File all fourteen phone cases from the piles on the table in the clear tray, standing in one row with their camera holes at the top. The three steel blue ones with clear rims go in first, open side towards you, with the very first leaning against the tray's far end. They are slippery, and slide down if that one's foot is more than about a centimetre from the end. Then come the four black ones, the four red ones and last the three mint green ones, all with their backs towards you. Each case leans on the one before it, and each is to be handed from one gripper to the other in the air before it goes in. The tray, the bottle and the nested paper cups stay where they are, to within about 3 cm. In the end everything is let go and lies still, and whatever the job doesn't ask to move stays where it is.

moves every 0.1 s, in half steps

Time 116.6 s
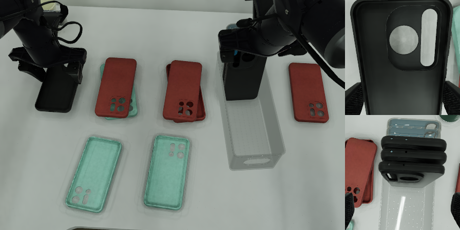C560 R537628357491592539599503517099 L443659366511599503598490484078

R430476403487436517500 L561428417501566464490
R426478402492432521500 L563430413505568461490
R424472404498430524500 L567430412511568459490
R424464404502430528500 L571428412517566457490
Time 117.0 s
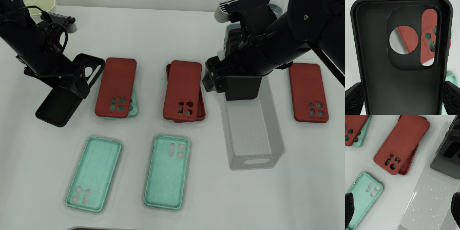C560 R526625342467590527585516551099 L453649353531595497581472449078

R424456408508432529500 L577426413522564456490
R428452408513434533500 L581424415526562456490
R433444411519436535500 L581422415532560455490
R435440413521438536500 L585422413536558455490
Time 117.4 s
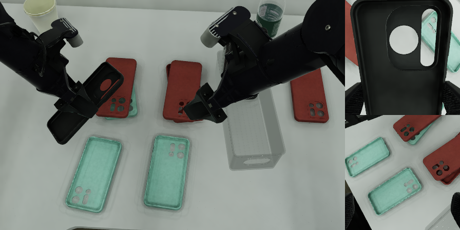C560 R515618328443580517557525578099 L464639338552585495551464422078

R441434419527444540500 L585422411542556454490
R445432422531448542500 L583420411544552452490
R450430428535452541500 L579420409548548452490
R454428429540456543500 L575420408550546454490
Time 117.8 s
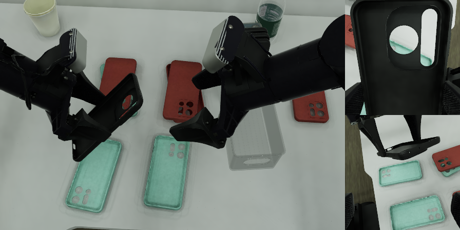C560 R506609317423563511528519594099 L477627323570571496518476405078

R459428435542462543500 L565426412549540456490
R463430441544466543500 L556430419547534460490
R464450453537474535500 L541444436537526467490
R463468463533480529500 L530456451530518473490
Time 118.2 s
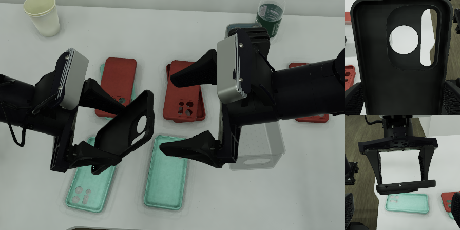C560 R500600309410543509511501599099 L484619311582557498498498400078

R462500477520488520500 L520470472519510484490
R463520489511494511500 L513478485509506491490
R467528495504498506500 L509484491503502494490
R472532498 L507486493
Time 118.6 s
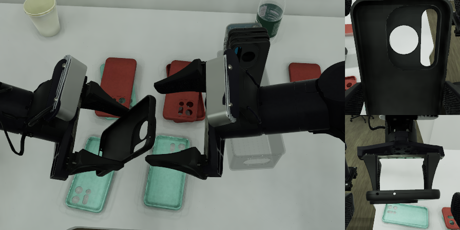C560 R496602308408537509508494600099 L485617309584554498495504400078

R482522497 L507486493
R488510497 L505486494
R492502497 L505490494
R492500497 L503494494
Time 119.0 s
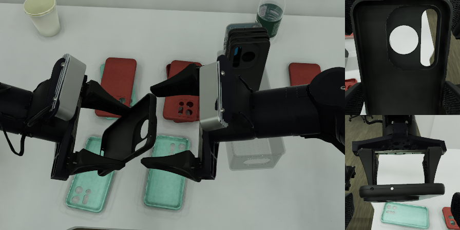C560 R494605308408537510508494599099 L486616309585553499496505400078

R494500495 L502496496
R494500495
R494500497
R496500496
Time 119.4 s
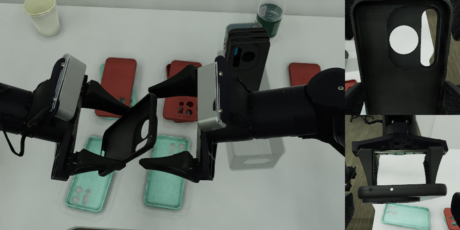C560 R494605308407537509508495600099 L486616309585552499496505400078

hold
hold
hold
hold
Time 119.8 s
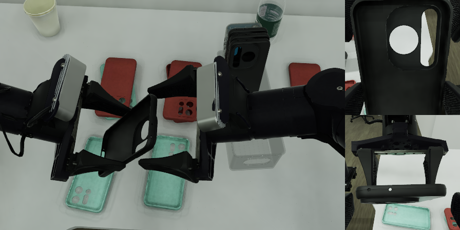C560 R494605308407537509508495600099 L486615309585552498495505400078

hold
R500498498500498500469
R500498498500498500469
R500498500500498500482
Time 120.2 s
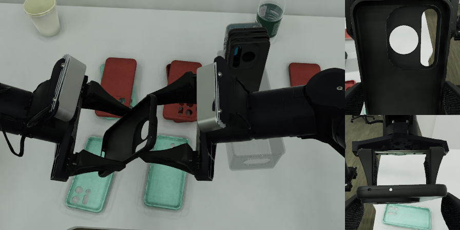C560 R494605307407537509507495600079 L486615309585552498495505400078

R500498500500500500490
R500498500502500500490
R500498500500500500490
L500500500500500500522
L500500500500500500522
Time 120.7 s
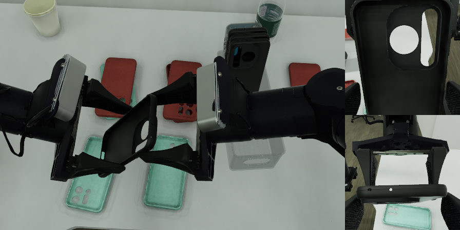C560 R494605307407537508507495600079 L486615309585552498495505400091

L488492501500500500514
L476486502
L452470504504494504500
L432460506509490507500
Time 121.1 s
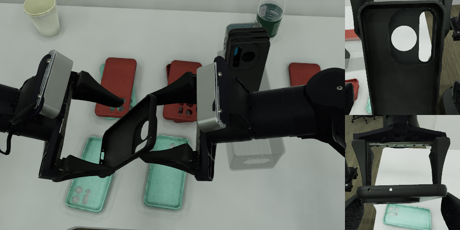C560 R494605307407537508507495600079 L482612309586552500497506400098

R503498510498500496490 L416450509517476513500
R505496518493502493490 L407446512521466516500
R513494533485508485490 L410450509522460518500
R522496546478512480490 L418458509519460516500
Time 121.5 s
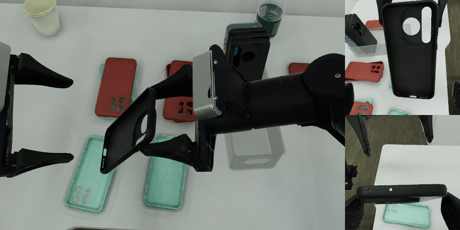C560 R494604310409541508507498600079 L467602310580556522513519403098

R533500562472520474490 L438470505515466513500
R542506569469526470490 L452478506513474511500
R552514572467534467490 L471490508507482507500
R558518574467540465490 L483498509502490504500
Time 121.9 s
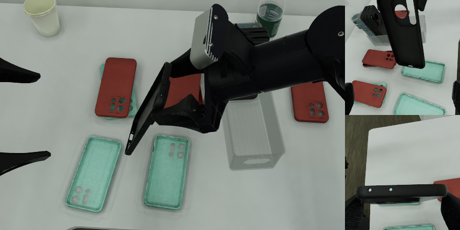C560 R500604321419557512522511597079 L461599309574558533522526406098

R564522575469548464490 L491500511500492502500
R568524575471554466490 L493500511502494502500
R574526576473558468490 L495500510502494502500
R581526578475562468490 L493500511
